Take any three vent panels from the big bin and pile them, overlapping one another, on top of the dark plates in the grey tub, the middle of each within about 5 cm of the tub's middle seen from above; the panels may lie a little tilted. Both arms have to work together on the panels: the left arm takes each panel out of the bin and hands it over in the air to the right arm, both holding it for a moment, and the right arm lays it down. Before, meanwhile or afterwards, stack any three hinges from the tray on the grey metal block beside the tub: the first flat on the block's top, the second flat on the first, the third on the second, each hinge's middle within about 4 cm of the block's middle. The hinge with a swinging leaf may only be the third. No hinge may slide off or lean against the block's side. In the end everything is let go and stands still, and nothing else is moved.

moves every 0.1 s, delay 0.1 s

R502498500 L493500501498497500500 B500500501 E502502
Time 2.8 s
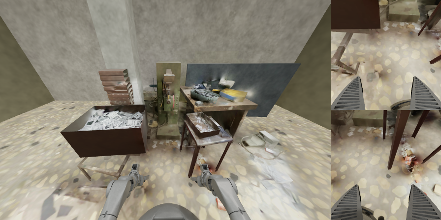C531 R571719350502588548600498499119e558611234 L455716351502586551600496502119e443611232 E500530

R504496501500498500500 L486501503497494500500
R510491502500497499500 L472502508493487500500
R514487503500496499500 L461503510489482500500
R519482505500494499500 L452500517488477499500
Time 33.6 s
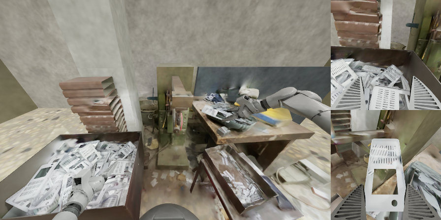C530 R615604411464570562566472570098e621560279 L403644339488537592599493516114e421577182 E500530

R535488512495530518490 L465513497486479490500
R535488512495531517490 L468513499487479491500
R536491511494531516490 L469512501488479492500
R536497510494531512490 L470511502488478494500
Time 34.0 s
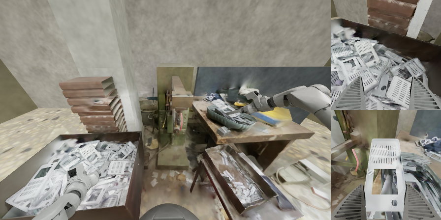C530 R631599416477567570594496534098e618559284 L387651336468558575587486548114e426586189 E500530

R538501511494531509490 L472510503489477494500
R528516511496523504490 L475509506491479495500
R519526514498515499490 L478510506491480496500
R508532513498507499490 L484508506493485497500
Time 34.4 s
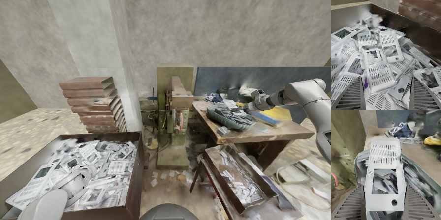C530 R647602421499571571600505496098e612559293 L374657334451571550566492575114e435602210 E500530

R500530512 L490505508496489497500
R499517509 L495503504498494498500e515507526
R499511504 L501501503e512503512
R500507501 L503501502
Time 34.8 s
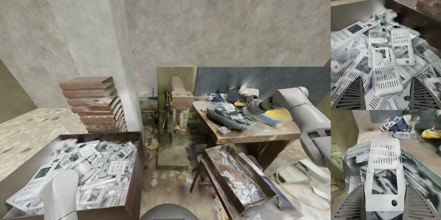C530 R648612424502572570600505492098e607561297 L369659335447575539555495584114e441608226 E500530

R501505499
R501502500
hold
hold
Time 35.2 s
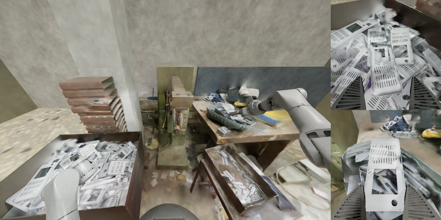C530 R648614424502572570600505492098e607562297 L370659335447575539555495584114e442608227 E500530

hold
hold
R499501500500499500518
R499502500500499500518
R500496496500500500515
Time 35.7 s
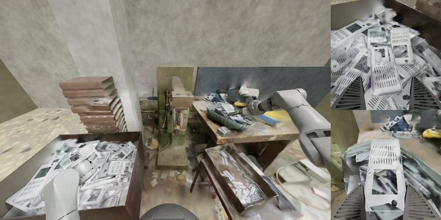C530 R648614425502571570600505493105e607562297 L370659335447575539555495584114e442608227 E500530

R501490493
R502480487
R502472482
R508471469501498498493
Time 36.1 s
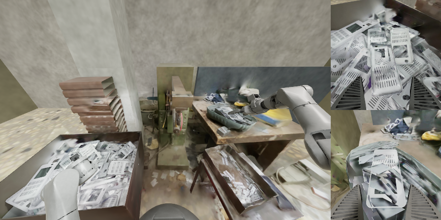C530 R648607422501571570600505493113e610562293 L370659335447575539555495584114e442608227 E500530

R512474457502495496493
R512491447500493496479e534501443
R509504444498492496483e530497441
R506516443495492496479
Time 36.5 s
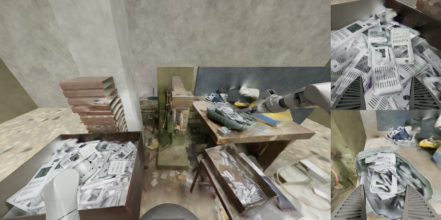C530 R651595407498567574600503501093e620562278 L370659335447575539555495584114e442608227 E500530

R497528444492492497487
R488542444489491498479
R482552444487490500486
R478558448486492500482
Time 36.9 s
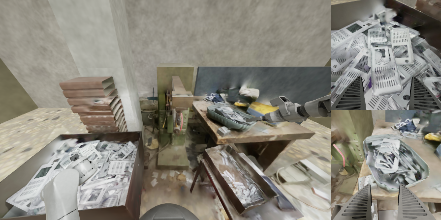C530 R649603386491573568599500513063e626561260 L370659335447575539555495584114e442608227 E500530

R475559453487493500489
R471559457489493502490
R471559460491494502500
R469558464493494501500
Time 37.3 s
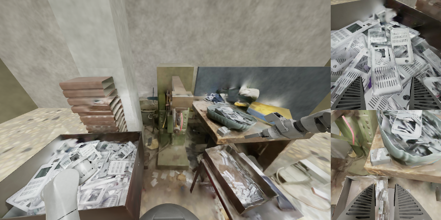C530 R639625369485583554597504522045e626566250 L370659335447575539555495584114e442608227 E500530

R468558466495494501500
R469557468496495501500
R469558469497495501500
R468558470499495500500
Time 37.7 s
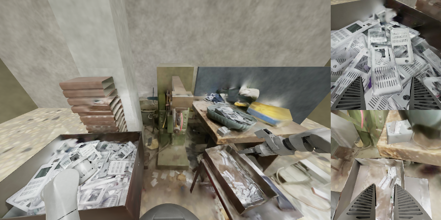C530 R627647356480585548595506530044e622574239 L370659335447575539555495584114e442608227 E500530

R468557470501496499500
R471549474501496499500
R475542477501497500500
R484529484502498500500
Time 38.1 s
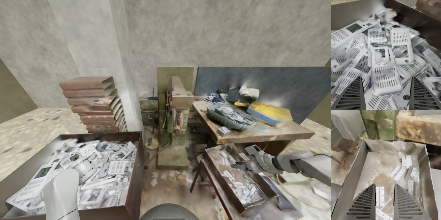C530 R616667346478585548593504536044e615582228 L370659335447575539555495584114e442608227 E500530

R489520488
R494510494
R498504497
hold
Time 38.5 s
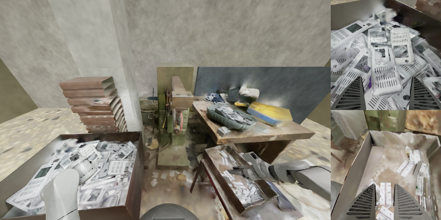C530 R612674343477584549593504537044e612584223 L370659335447575539555495584114e442608227 E500530

R500501499
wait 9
R499505500 L498505501500499499500
R498510502 L497510502500497499500
R498518508 L494523504499492498500
R498523514 L492532507498489496500
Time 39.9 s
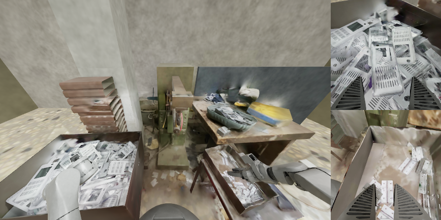C530 R611678341477585547593504537044e612585223 L368662335447576537552495585114e442608229 E500530

R499519514 L493529508498491496500e509503527
R500513514 L493522507499494498500e508502520
R500509511 L498516508
R500506510 L498511504
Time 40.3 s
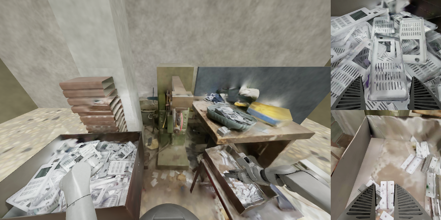C530 R610687344477585547593504537044e609588227 L366673337446579529543496590114e444609237 E500530

R500503508 L497507502
R500501507 L497504501
R501500504501500499475 L498502501501500500462
R502500501501500499475 L498502501501500500462e505500502
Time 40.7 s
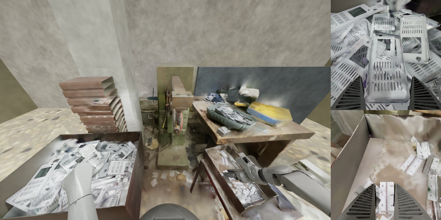C530 R609689346477585548593504537038e609589228 L365676338447579529542495590105e444609238 E500530

R503501500500500499487 L498502500500500501482e506500503
R502501499500500500487 L501501501500500500482
R504498503500500500487 L502494501500500499482
R506494506 L502488501
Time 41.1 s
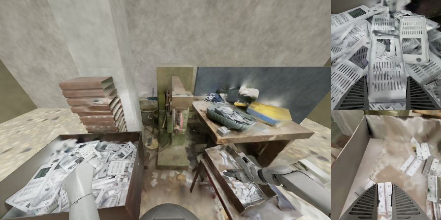C530 R609689346477584549593503538032e609589228 L364676338446579529542495590095e445609238 E500530

R507480507 L501477502
R504467507 L501471501
R500460501 L504468505502504501490
R497458495 L507469507503507501490
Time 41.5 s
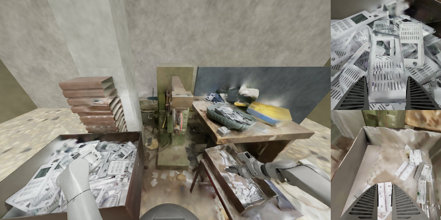C530 R612679349478584549593502537032e611587229 L365667338447579530543495590095e446609241 E500530

R496470494 L507478505502509502490
R496482495 L507486505502509502490
R497491497 L505494502502506501490
R498497499 L501499500
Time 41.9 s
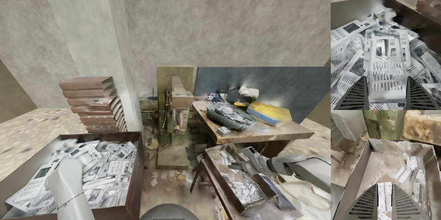C530 R612668347478585549593502538032e614583227 L368658341449577539553493585095e445609238 E500530

hold
hold
R499498500
R499498500
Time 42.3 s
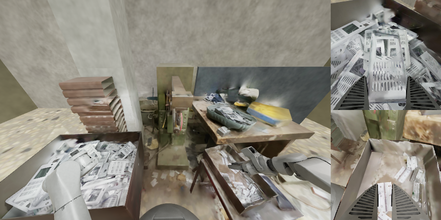C530 R611668347478585549593503538032e614583227 L368658340449577539554493584095e445609236 E500530

hold
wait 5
R500494504500502502490 L502497501500502501490
R500488508501504503490 L504495503501504501490
R495471514502504505490 L509489505503510502490
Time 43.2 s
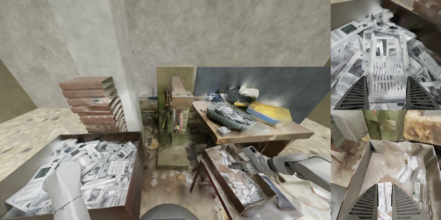C530 R611667347477584549593505536032e614583227 L369658341450576541556492583095e443609234 E500530

R489457518503504506490 L514485507504516504490
R488448530503500503490 L520483506504521506490
R490446540503497501490 L523480507504524507490
R500448554503500498490 L526478507504526509490e444470447
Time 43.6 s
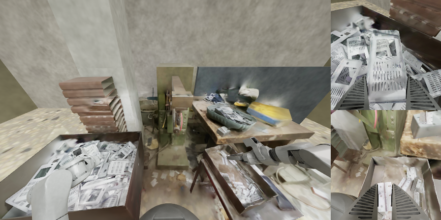C530 R607650355473582551594510534032e616582234 L377651347459570558575490566095e434605222 E500530

R509456561502504496490 L529478508504526510490e442462451
R517459564502509496490 L533481506503526512490
R520461564503512497490 L539481507502526512490
R519466562503513498490e492489559 L544483506500525513490
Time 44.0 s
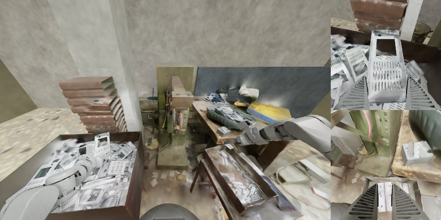C530 R610638376480583552596507527032e617578257 L392642351476561575594497533095e414593206 E500530

R517470559502514499490e493483555 L548485507499524514490
R523473559502515498490 L551489506497522512490
R524475560503516498490 L550491505496520511490
R517485553503513499490 L539495503496516509490
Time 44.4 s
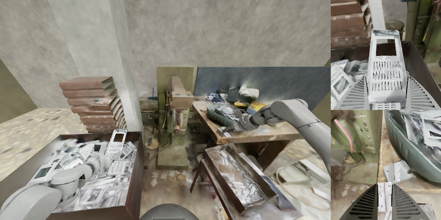C530 R618631396493583555600504507032e613574277 L413638354492561579599513500095e401583206 E500530

R512495545502510500490 L530496503497512507490
R506507530502506500490e492492519 L520498503498508505490
R500513518e501496504 L512498503498505503490
R507511508 L505498502499502502490
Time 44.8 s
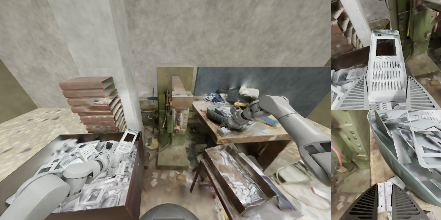C530 R620634410499583556600504496032e607571289 L426637355499564577597520484095e394581213 E500530

R505506506 L501498501e494494504
R501503504 L498498501e494493501
R501500503 L496498501
R500499503 L496499501
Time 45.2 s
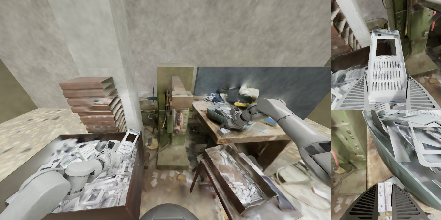C530 R622637411500582557600504495032e608571288 L428637355500565576596521482095e393580216 E500530

R500499503 L496499501
R500499503 L496499501
R500499503 L496499501
L496498502
L496498502
L497499501
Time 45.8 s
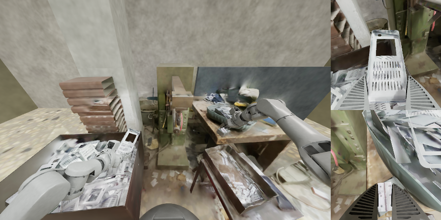C530 R622637412500582557600504495032e608571289 L427637355500565576596521482095e393580215 E500530

L497499501
L497499501
L498499501
L498499501
L498499501
L498500501
L498500500
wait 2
R500501500500500500517 L505500501500502501490
R500501500500500500517 L511501501499505502490
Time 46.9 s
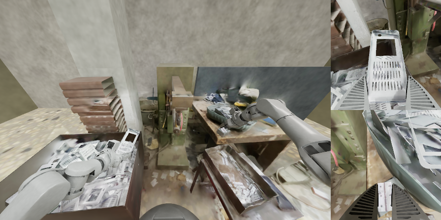C530 R622637412500582557600504495034e608571289 L427637355500565576596521482095e392579216 E500530

R500495497499500500513 L526503502498510503490
R500489495 L538505502497514504490
R499480494500499500500e513489494 L549509503497520505490e478479538
R498475492e517486491 L555512504498524505490e476473546
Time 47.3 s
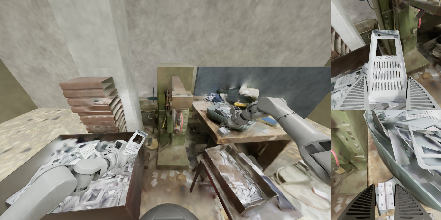C530 R621634411499583556600504495047e609570288 L441640355510568573591523466095e388577224 E500530

R489480492504492497500 L557515507500527504490
R471491491505484496500 L555515510502528504490
R453507483505475494500 L551515513505528503490
R444511481506470493500 L548513517507527502490
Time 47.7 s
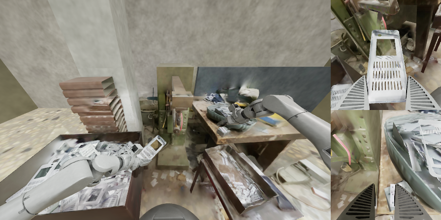C530 R611627409492579561599501512047e616567281 L466649354534570563570526433095e381567242 E500530

R440514477505468492515 L547513518508527502490
R440514476504468491515 L547511521509527502490
R439513475503467491525 L541507523508523501490
R438511474502467491519 L536504522508519500490
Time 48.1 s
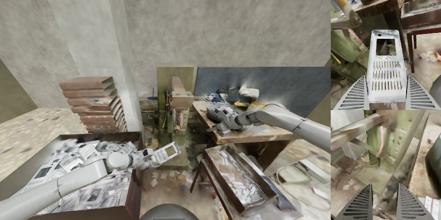C530 R585632400473577558583487555064e622565271 L486659357555567551538534414095e383568257 E500530

R439506474502468491528e497506501 L528503518507514500490
R439505473502468491521e494509505 L522503513505510500490
R437511465502467493529 L512499508502505500490
R439509463503467493521 L505497504
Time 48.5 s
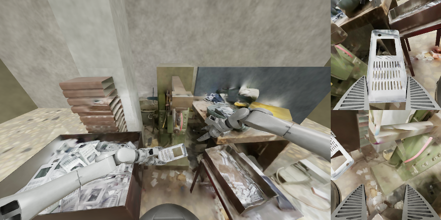C530 R561638388460581544546477586099e621566271 L496661362563564544522540411095e388573265 E500530

R445507462506468493515 L501499502
R445506461508468494507
R454508463509472494500e498509493
R461507467509477495500e498510491
